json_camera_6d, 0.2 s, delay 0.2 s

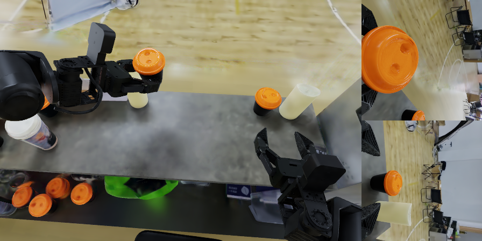R 270 24 555, 15 -70 70, 99 14 -7, 78. L -80 -141 609, 62 -27 74, 70 62 -36, 68. Camera 665, 0 -49 -87
{"right": {"position": [0.270, 0.024, 0.555], "rotation": [0.046, -0.704, -0.709, 0.988, 0.137, -0.072], "gripper": 0.078}, "left": {"position": [-0.080, -0.141, 0.609], "rotation": [0.358, -0.740, -0.570, 0.698, 0.617, -0.364], "gripper": 0.068}}

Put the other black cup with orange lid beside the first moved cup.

{"right": {"position": [0.270, 0.024, 0.555], "rotation": [0.047, -0.704, -0.709, 0.988, 0.138, -0.071], "gripper": 0.079}, "left": {"position": [0.040, -0.142, 0.669], "rotation": [0.373, -0.751, -0.545, 0.697, 0.614, -0.370], "gripper": 0.065}}
